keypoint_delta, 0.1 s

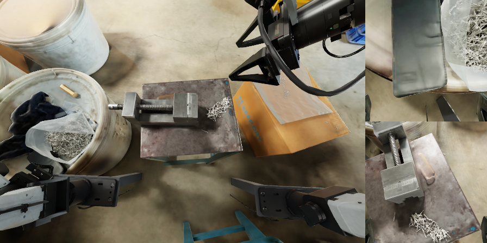R 113 229 210, -68 73 12, 29 11 95, 97. L -494 476 -50, -33 89 32, 65 -4 76, 98. Camera 445, -2 95 30, 100 2 0

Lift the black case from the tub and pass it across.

R500500500499499496501500504 L489497503498502501495499492
